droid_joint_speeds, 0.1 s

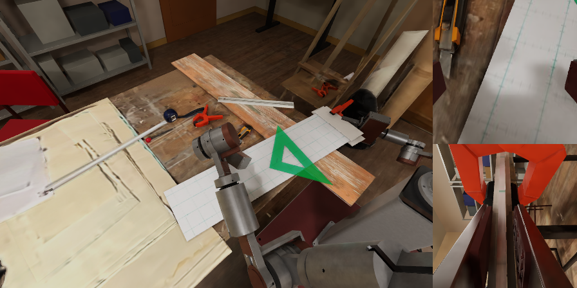R joints 70 -94 -72 -73 129 52 -51, 354 -324 17, 94 34 -1, -1 -1 -100, 13. L joints -107 -83 108 -98 -47 89 53, 516 235 73, 11 -63 -77, -98 -18 0, 83. Camera 222 595 725, 46 -39 -79, -64 -76 0

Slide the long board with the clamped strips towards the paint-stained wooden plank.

[-0.07, 0.02, 0.04, -0.03, 0.04, 0.02, 0.02, 1.00, 0.00, 0.00, 0.00, 0.00, 0.00, 0.00, 0.00, 0.00]
